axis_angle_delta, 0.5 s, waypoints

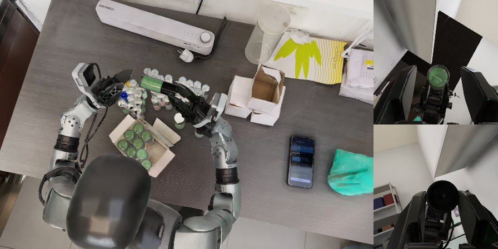R 304 -17 298, 27 75 60, 93 -5 -36, 30. L 309 101 295, 36 -66 66, -86 4 51, 45. Camera 81 -98 975, 22 5 -97, 23 -97 0

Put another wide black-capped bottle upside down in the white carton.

right position: 0.0 0.0 0.0; rotation: 0.88 0.47 0.07 0.2; gripper: 1.0
left position: -0.2 -4.0 0.1; rotation: 0.45 0.41 -0.79 0.2; gripper: 4.7
